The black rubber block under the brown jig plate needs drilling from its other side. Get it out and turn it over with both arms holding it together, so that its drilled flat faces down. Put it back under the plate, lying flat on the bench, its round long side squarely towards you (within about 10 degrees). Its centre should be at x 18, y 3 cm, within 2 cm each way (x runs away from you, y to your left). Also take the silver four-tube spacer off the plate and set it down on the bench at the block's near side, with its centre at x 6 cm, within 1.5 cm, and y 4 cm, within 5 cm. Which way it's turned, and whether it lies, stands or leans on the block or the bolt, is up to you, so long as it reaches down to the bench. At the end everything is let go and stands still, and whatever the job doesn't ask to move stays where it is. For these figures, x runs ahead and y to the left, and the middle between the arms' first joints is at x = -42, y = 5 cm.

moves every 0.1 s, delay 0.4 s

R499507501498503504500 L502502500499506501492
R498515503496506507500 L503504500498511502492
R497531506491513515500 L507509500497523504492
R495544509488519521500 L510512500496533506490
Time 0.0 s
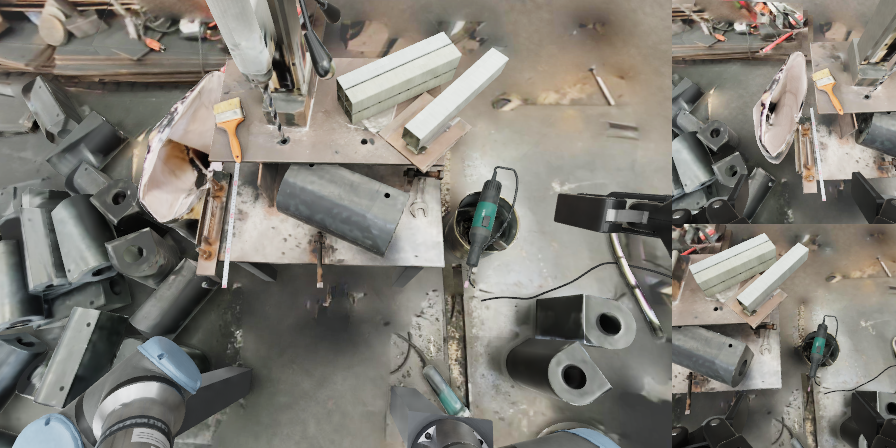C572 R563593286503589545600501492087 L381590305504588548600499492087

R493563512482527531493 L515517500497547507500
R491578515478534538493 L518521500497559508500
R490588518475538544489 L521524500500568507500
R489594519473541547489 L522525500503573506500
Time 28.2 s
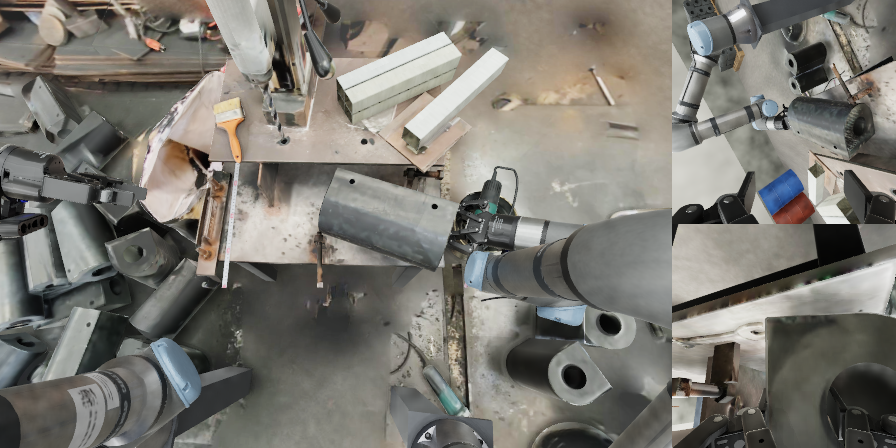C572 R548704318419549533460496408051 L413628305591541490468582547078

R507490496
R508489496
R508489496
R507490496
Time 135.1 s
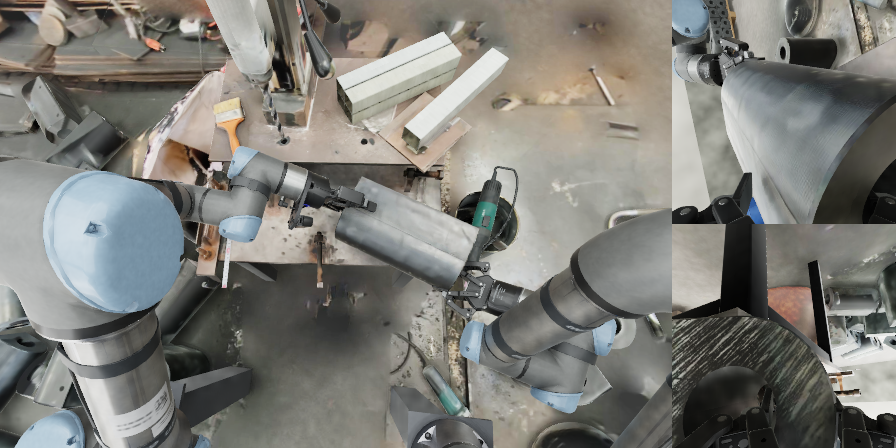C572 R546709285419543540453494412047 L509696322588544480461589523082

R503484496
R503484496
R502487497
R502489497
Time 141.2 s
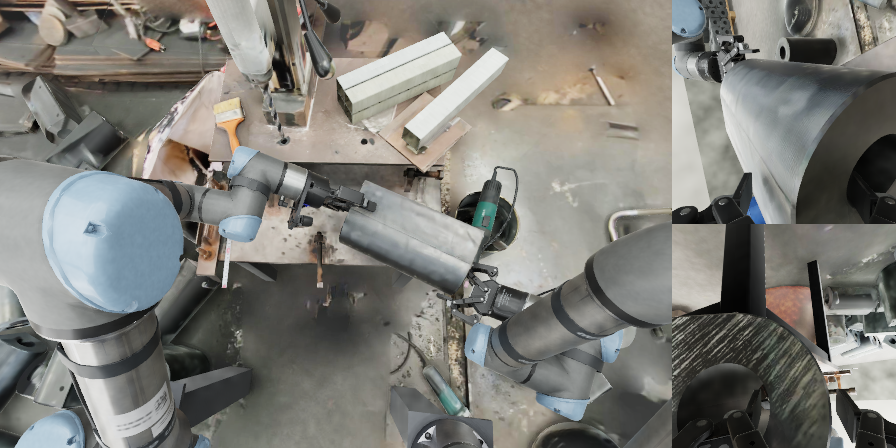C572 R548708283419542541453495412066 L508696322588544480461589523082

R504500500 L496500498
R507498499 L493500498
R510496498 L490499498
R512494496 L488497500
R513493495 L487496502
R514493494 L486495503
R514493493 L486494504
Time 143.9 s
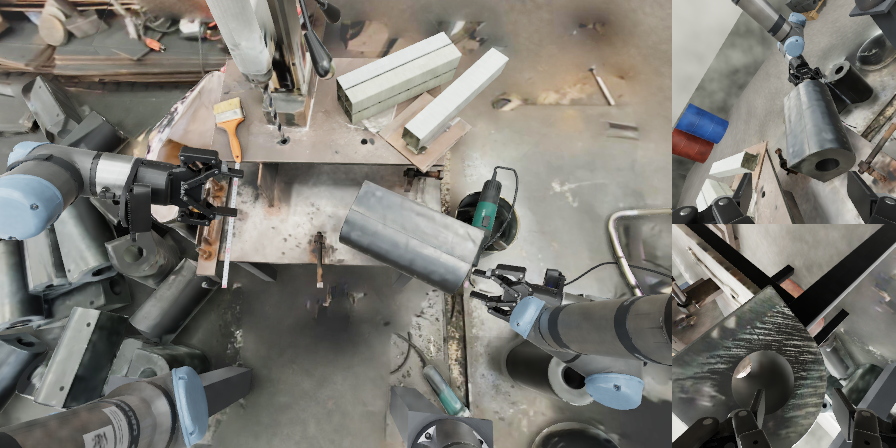C572 R566710283416541537507574433059 L445646314592539501470572437082

R502507504519489491500 L434483504461471501500
R501505502511493495500 L448486503469477501500
R500503501506496497500 L465490502479484501500
R500502500503498499500 L478494501487490501500
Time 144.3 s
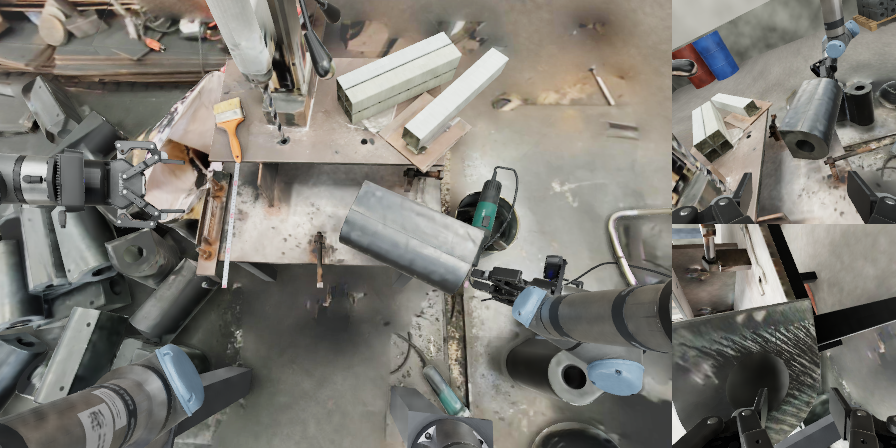C572 R568714286416541534532590469056 L422640316589544513498532405082

L488496501493495500500
L494498501497497500500
L497499500
hold
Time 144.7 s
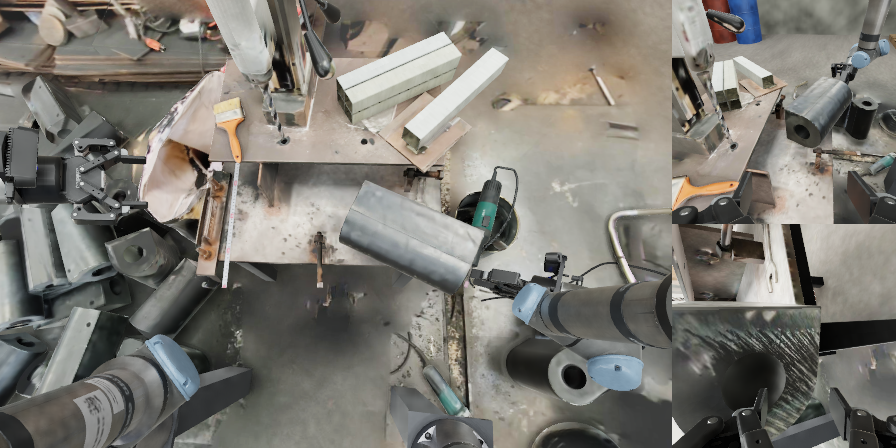C572 R568715287416542533538591483056 L409637316585549518518504402082

hold
hold
hold
hold
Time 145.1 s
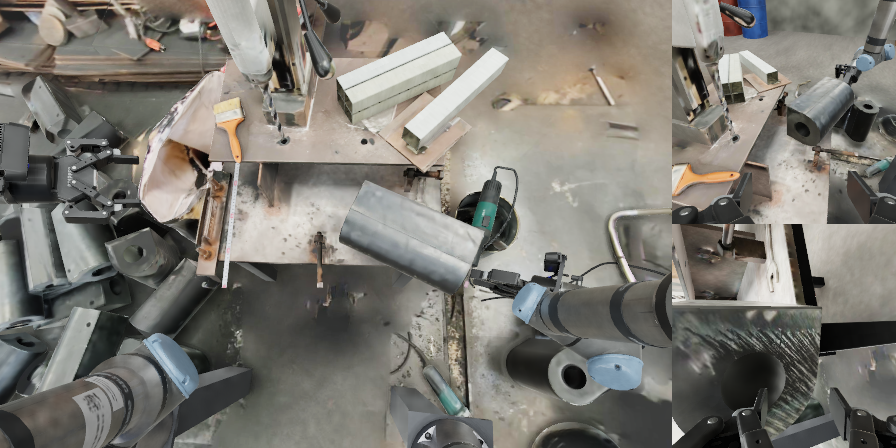C572 R568715287416542533539591484056 L407636317585550518521500402082

hold
R498500501
R495500503
R491500505
R487499507
R485499508
R483499509
R483499509
R482499509
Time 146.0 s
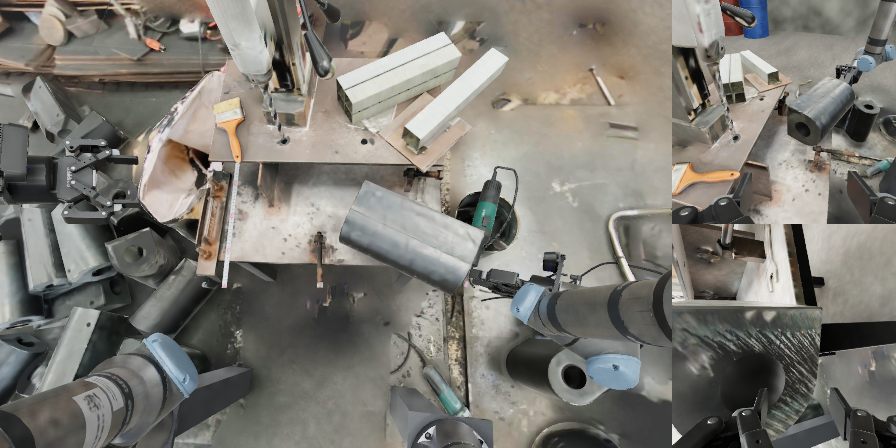C572 R567715287416542533539591484056 L407636317584550519522500402082

R484499508
R486499507
R490499505
R494499503
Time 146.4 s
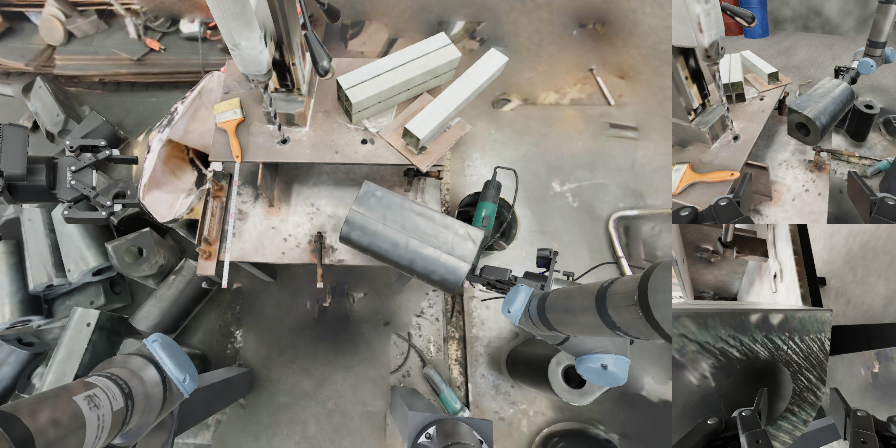C572 R564715289416542533539591484056 L407636317584550519522500402082

R496499502
R498500501
hold
hold
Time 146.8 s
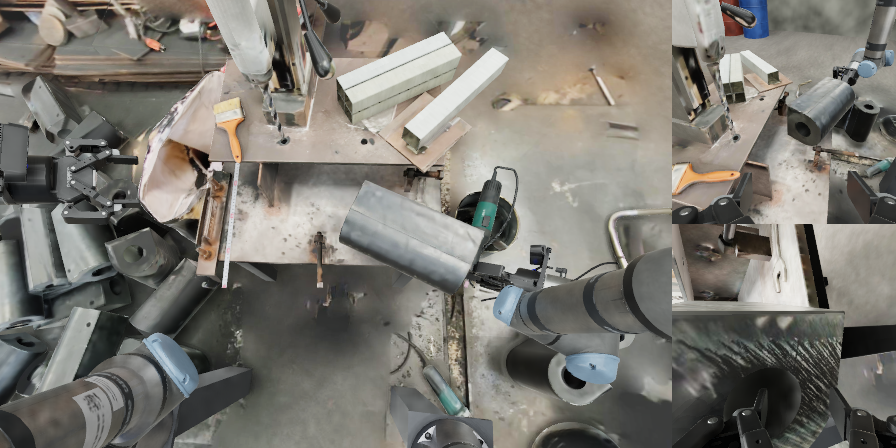C572 R561715291416542533539591484056 L407636317584550519522500402082

hold
R498498501
R496496503
R495495503
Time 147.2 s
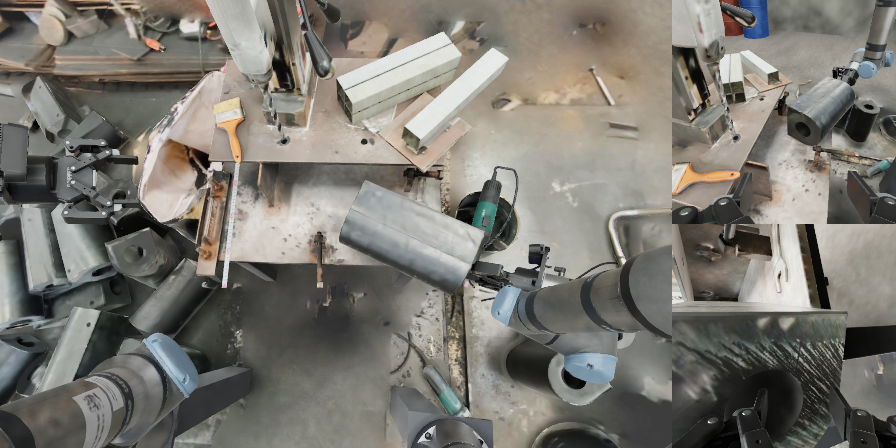C572 R560715291416542533539591484056 L407636317584550519522500402082

R494495504
R494494504
R494493504
R494492503
R494489503
R493487503
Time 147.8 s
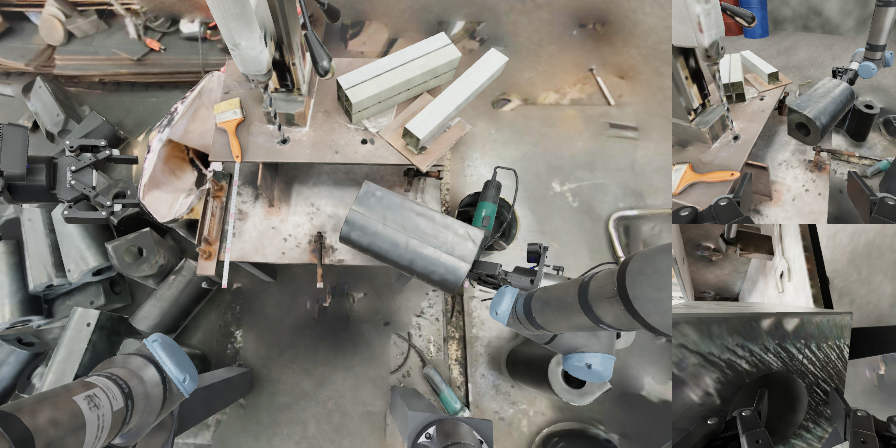C572 R559714292415542533539591484056 L407636317584550519522500402082

R493487502501499500500
R492487501
R490486500
R489487500501501500500
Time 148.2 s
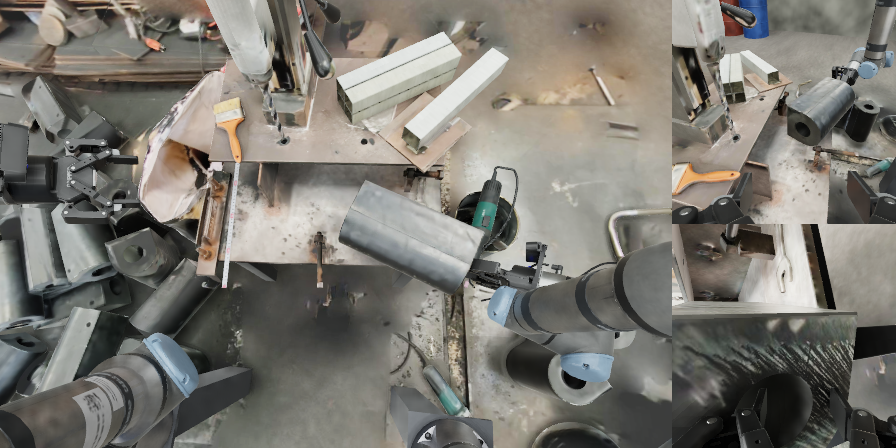C572 R558714292416543533539590483057 L407636317584550519522500402082

R488488500
R487488500
R486488500501502501500
R485487500501503501500
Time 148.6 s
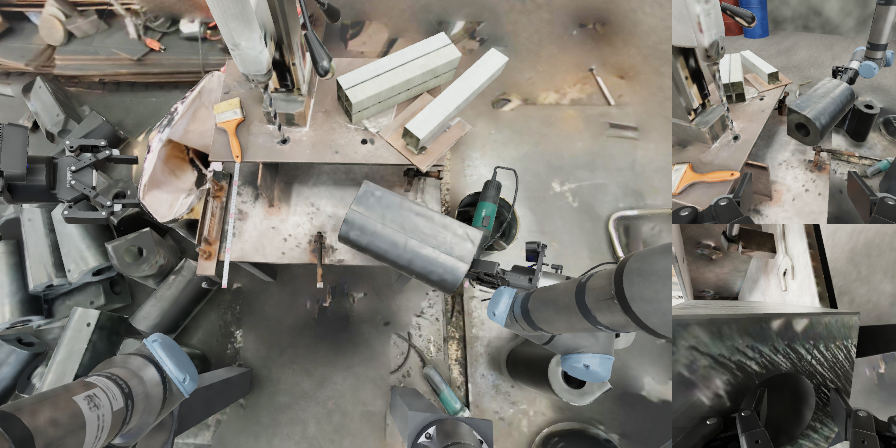C572 R558713292416543533540590483057 L407636317584550519522500402082

R486488500502503501500
R488491500502503501500
R489492500502502501500
R488492500502503501500
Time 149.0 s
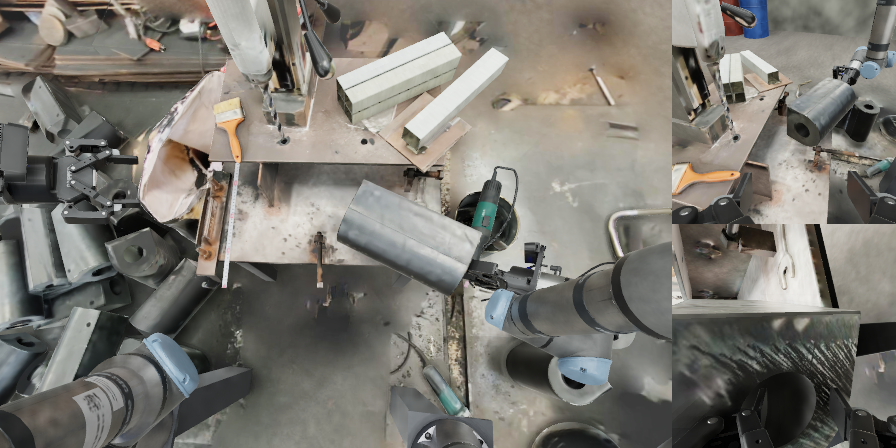C572 R557713291416544533540590482057 L407636317584550519522500402082

R487492499502503501500
R487491498502503501500
R488492499502503501500
R489493499502503501500
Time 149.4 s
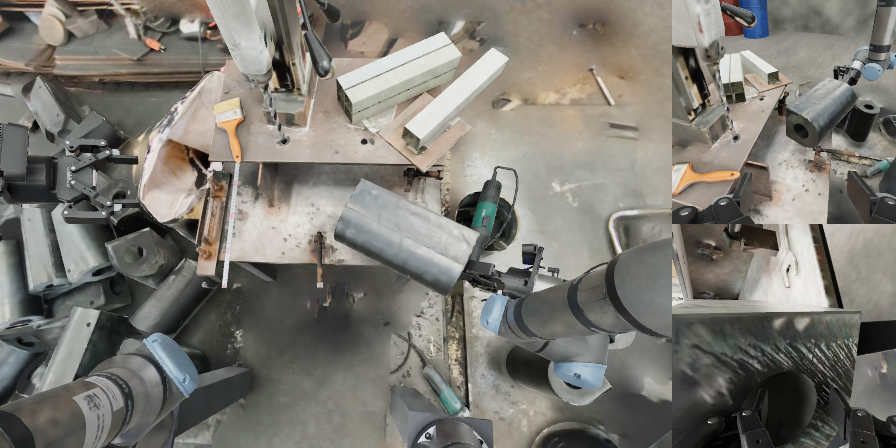C572 R555712291417544534540590481056 L407636317584550519522500402082

R488492499502503501500
R488492499502502501500
R489493499502502501500
R487492499502503501500
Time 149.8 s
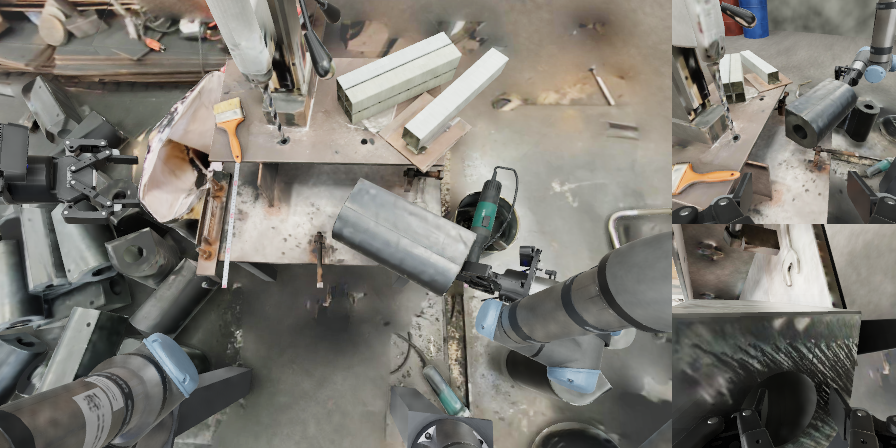C572 R553711290418544536540590481056 L407636317584550519522500402082

R488492499502502502500
R489493499502502502500
R488493499502503502500
R488493500502502502500
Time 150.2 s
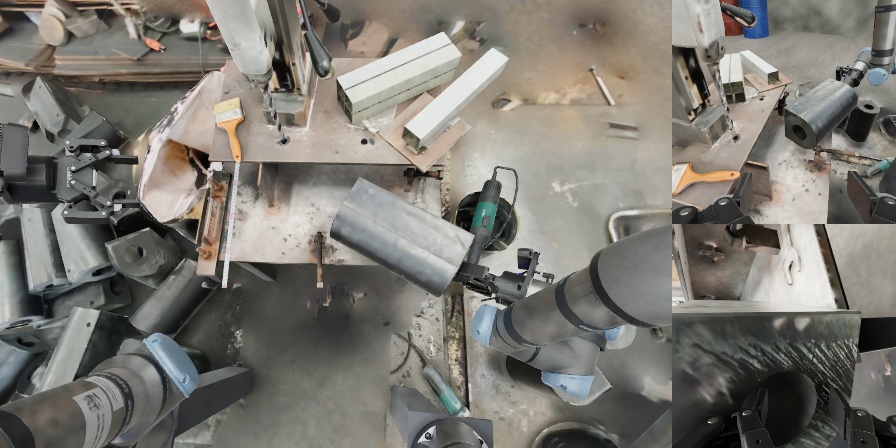C572 R551711290419544538539590480056 L407636317584550519522500402082

R487492500502503501500
R487492500502502501500
R485491500502503501500
R486492501
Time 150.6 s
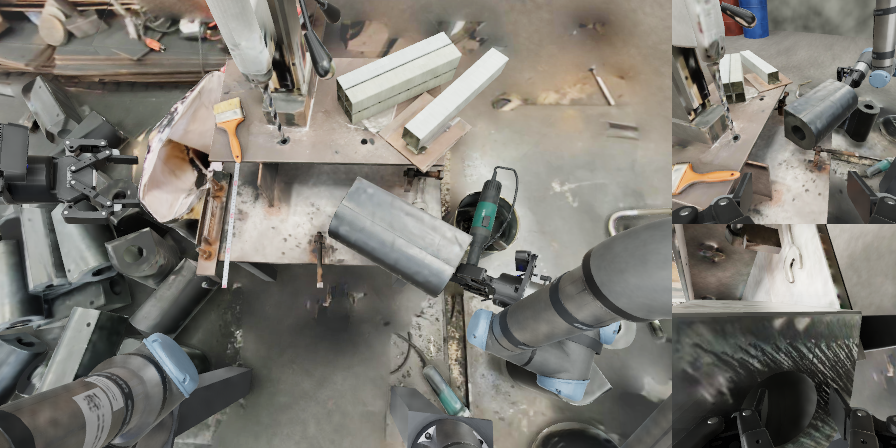C572 R550711289419544540539590480056 L407636317584550519522500402082

R487491502
R488492502
R490493503
R490492504
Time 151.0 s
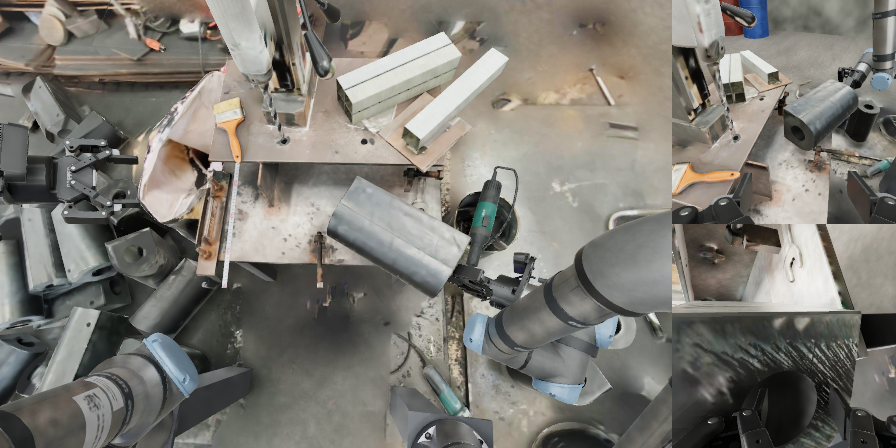C572 R549711289420544541538590479056 L407636317584550519522500402082

R490492505
R493493505
R493493505
R493492506
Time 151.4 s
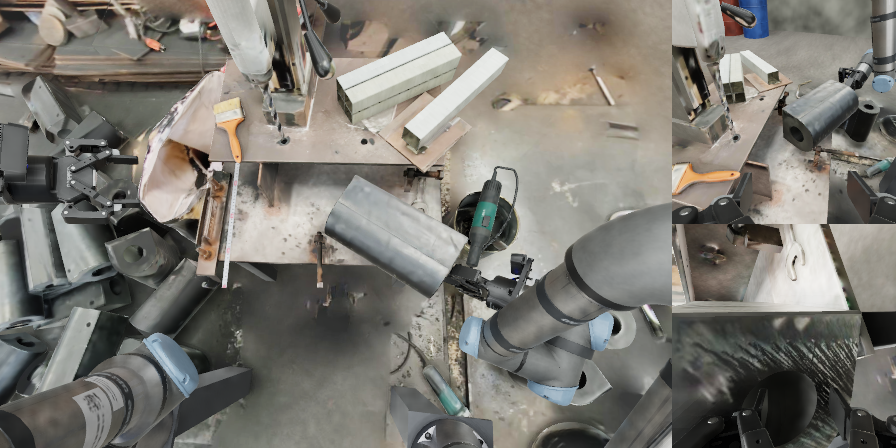C572 R547711289421544543538590478056 L407636317584550519522500402082

R494493504
R495493504
R497494503
R497494502
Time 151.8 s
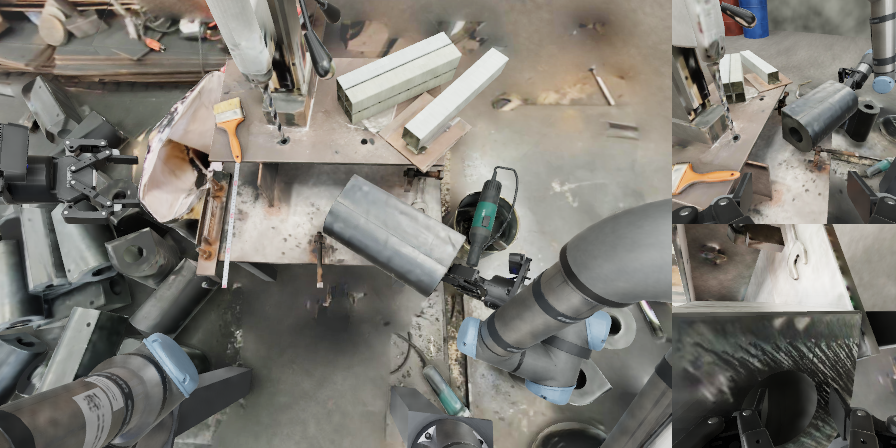C572 R546711289421544543538590478056 L407636317584550519522500402082

R498494501
R500495501
R500495500
R501496500
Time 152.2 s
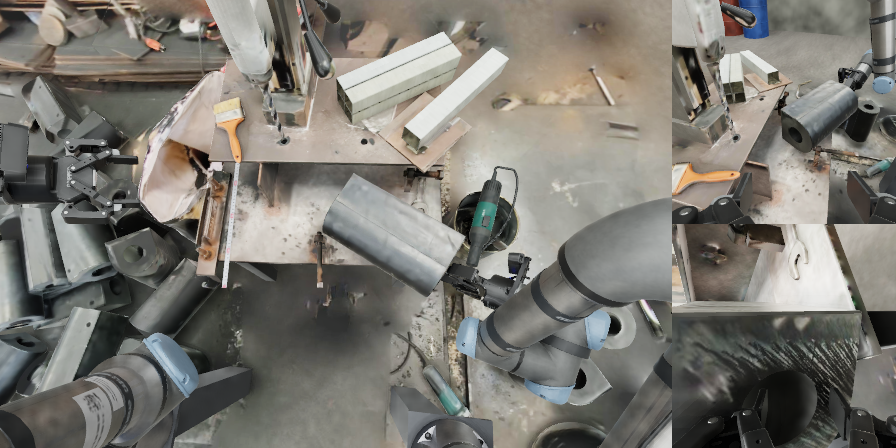C572 R546710290421544543538590478056 L407636317584550519522500402082

R501496500
R501496501
R501496501
R501495501
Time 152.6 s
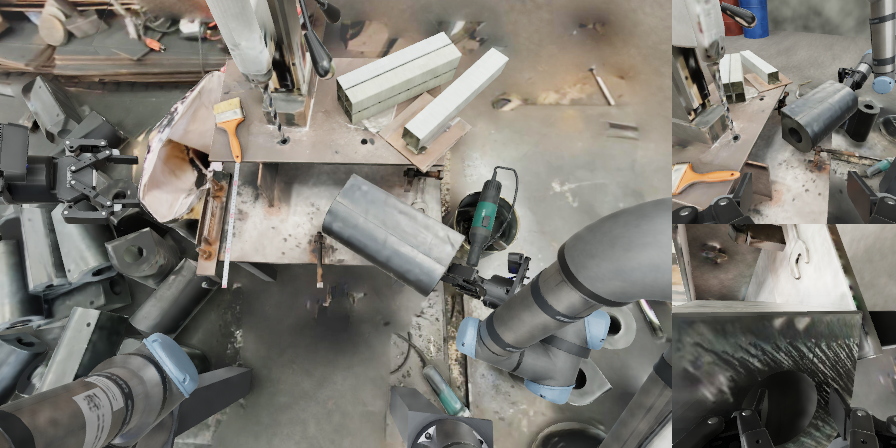C572 R546710290421543543538590478056 L407636317584550519522500402082

R500494502
R500494502
R500500500500500500500
hold
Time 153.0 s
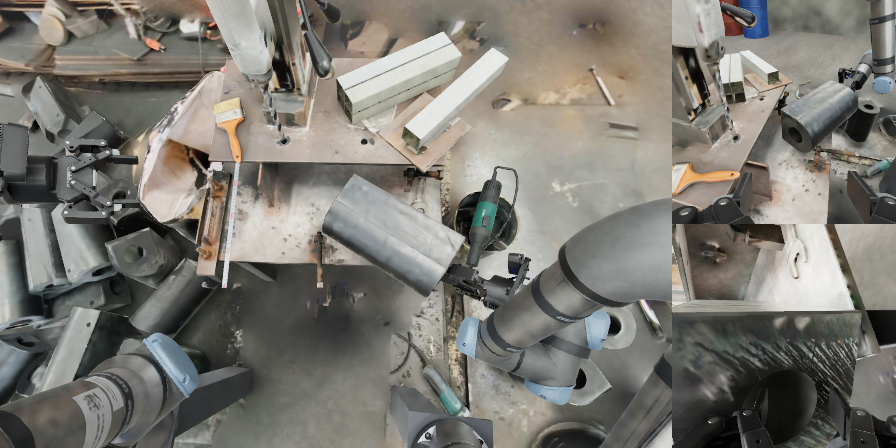C572 R546711289420543542537590478056 L407636317584550519522500402082

hold
R500502500
R500502500
hold
R501501500
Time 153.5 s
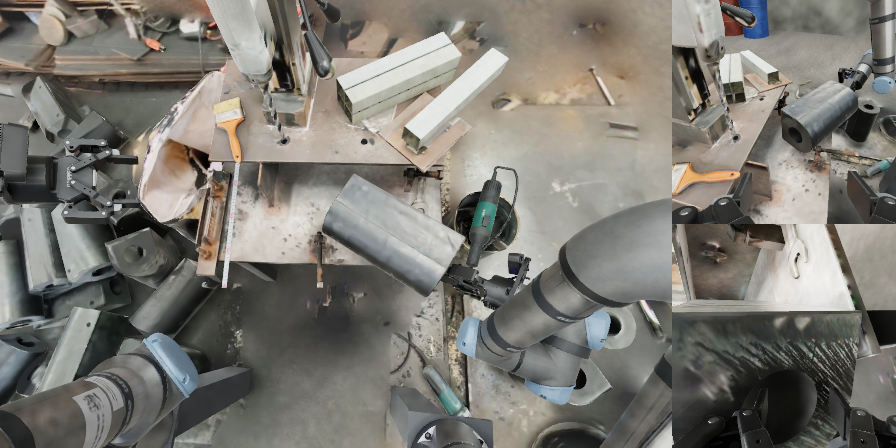C572 R546711289421543542538590478056 L407636317584550519522500402082

R501500500
R502500500
R501500500
R501501500
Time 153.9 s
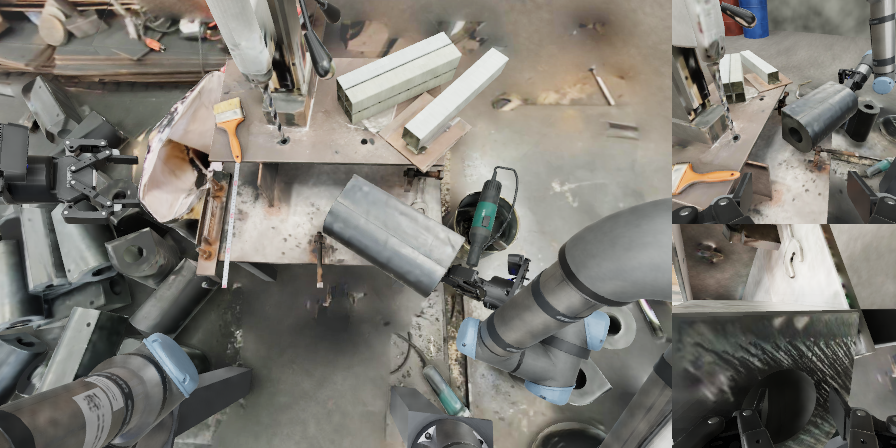C572 R546712289421544542538590478056 L407636317584550519522500402082

hold
hold
hold
hold
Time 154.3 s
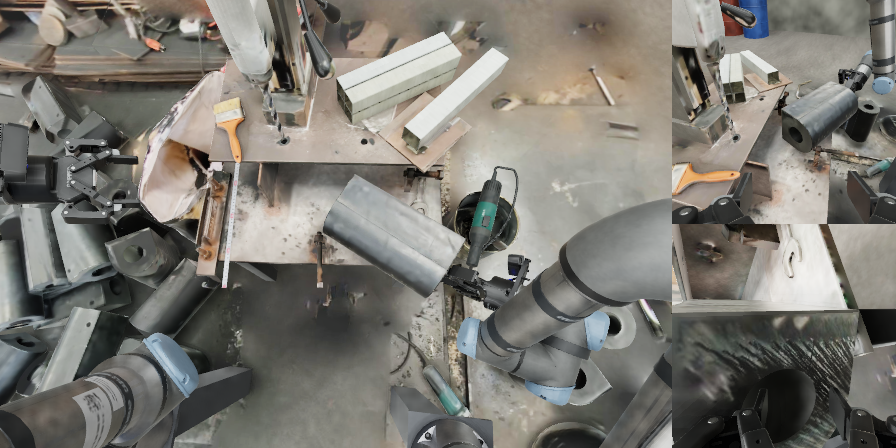C572 R546712289421544542538590478056 L407636317584550519522500402082

hold
hold
R500502502501500501500
R499504503502500501500
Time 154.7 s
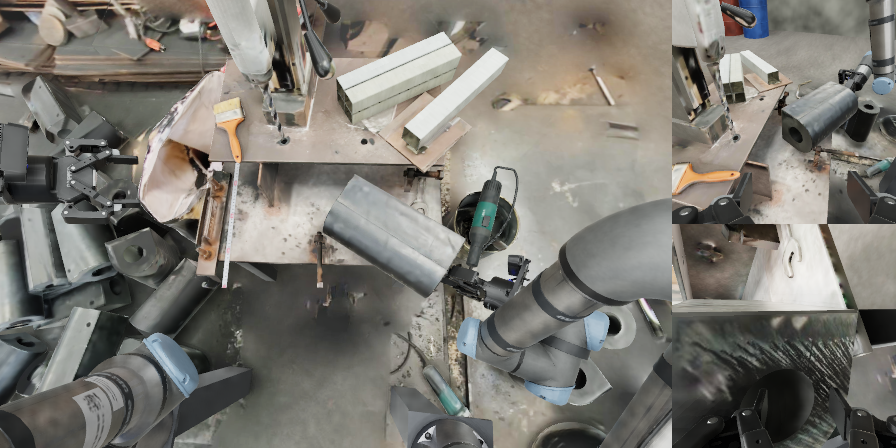C572 R547713289420543542538590478056 L407636317584550519522500402082

R497502504
R496500504
R495496503
R495493503
R495491502
R494489501
R494488501
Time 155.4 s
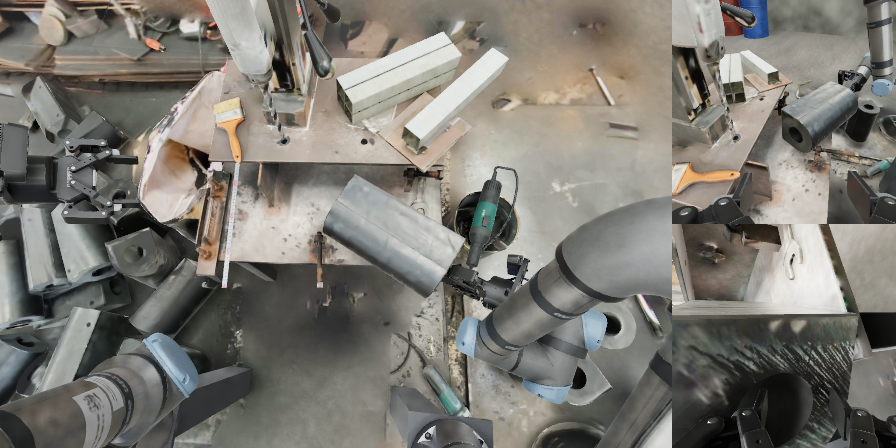C572 R546713290420542543537591480056 L407636317584550519522500402082

R494489501
R495491502
R495493502
R496494502
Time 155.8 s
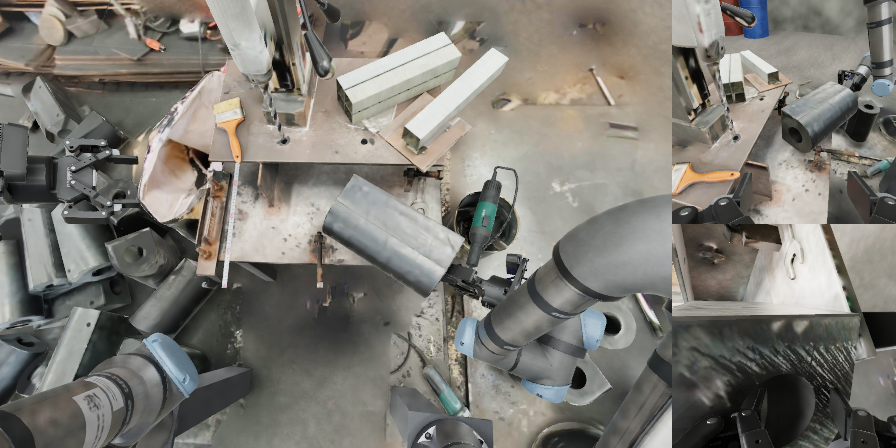C572 R546712290421543543537590479057 L407636317584550519522500402082

R496495502
R496495502
R496496503
R496496503
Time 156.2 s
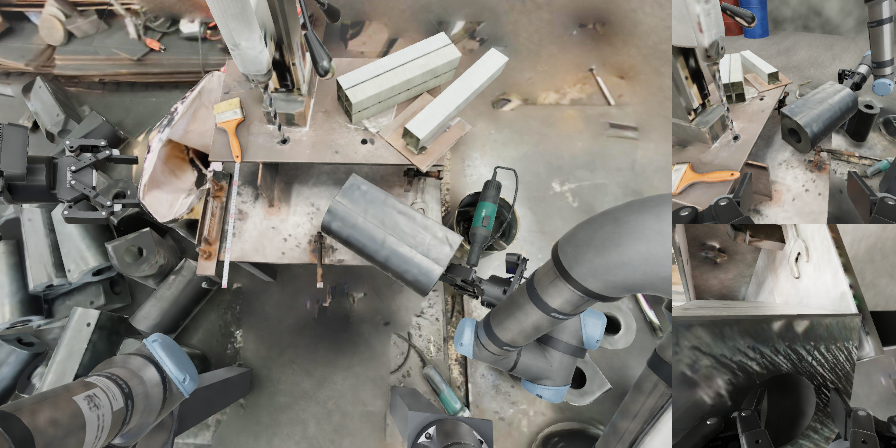C572 R545711290421543543537590479057 L407636317584550519522500402082

R496496503
R496496502
R496496502
R496496502
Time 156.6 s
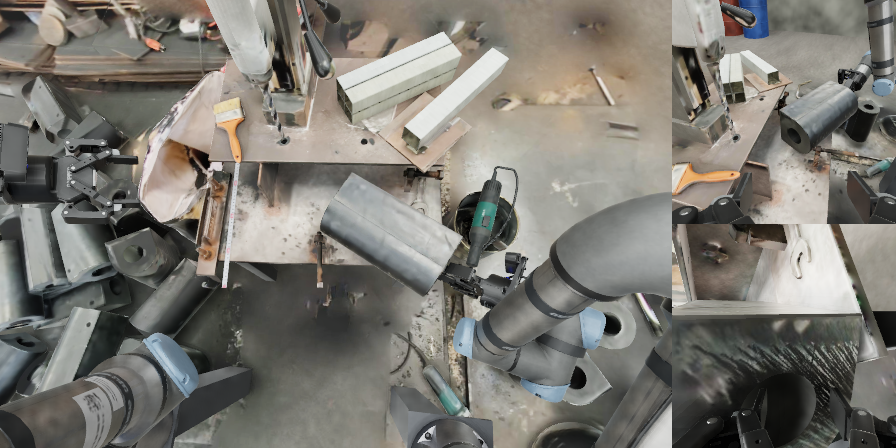C572 R544711290421543543537590479057 L407636317584550519522500402082

R495497502
R495497503
R496497503
R496497503
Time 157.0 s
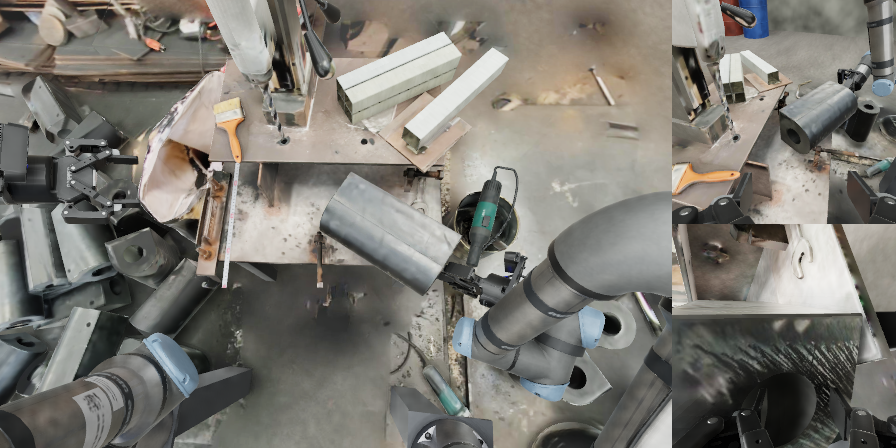C572 R544711291421543543537590479057 L407636317584550519522500402082

R495496504
R495496504
R494495504
R493494505
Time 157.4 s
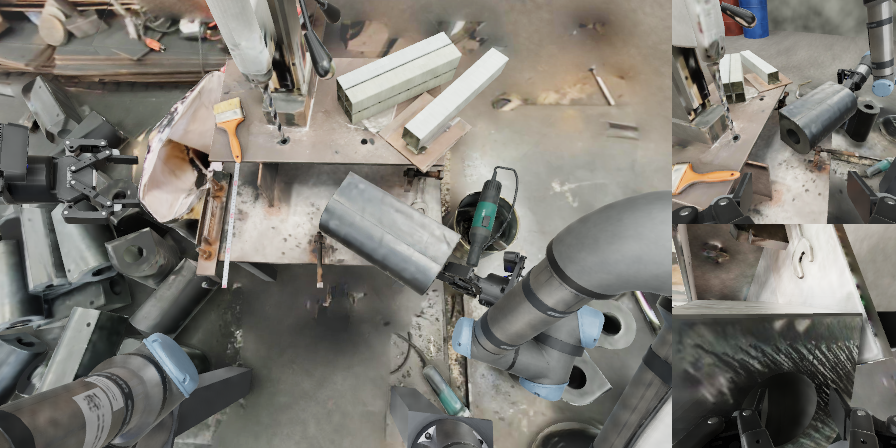C572 R544711291421543543537590479056 L407636317584550519522500402082

R493494505502499501500
R493494505
R492493507
R492493507
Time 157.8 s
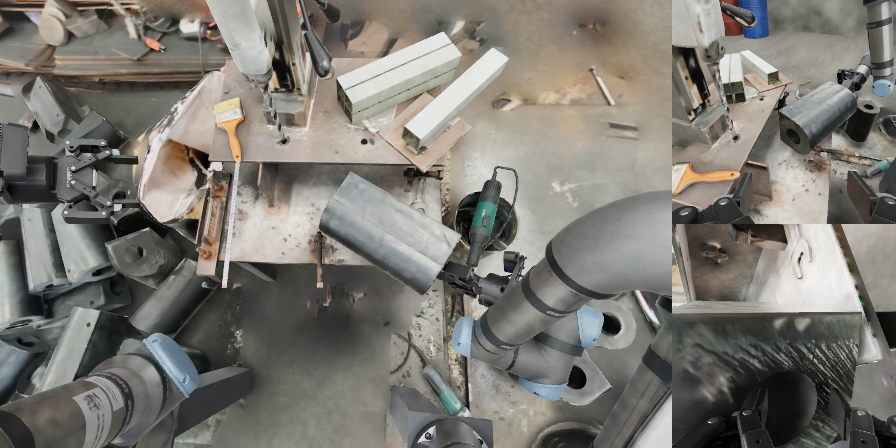C572 R544711291421543543537590479056 L407636317584550519522500402082

R491493507
R491492508
R490493507502498502500
R491493507502498502500
